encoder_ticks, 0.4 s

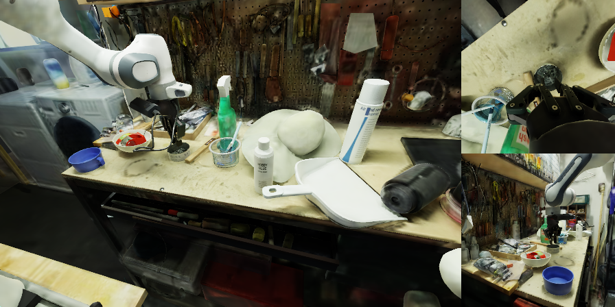R joints -11 17 -8 -118 2 135 9, 553 -195 64, -1 0 -100, 51 86 -1, 32. Camera -18 -596 434, 79 27 -55, 28 -96 -7
1921,2244,1956,708,2067,3580,2149,32

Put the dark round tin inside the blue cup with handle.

1919,2287,1959,696,2075,3637,2148,32
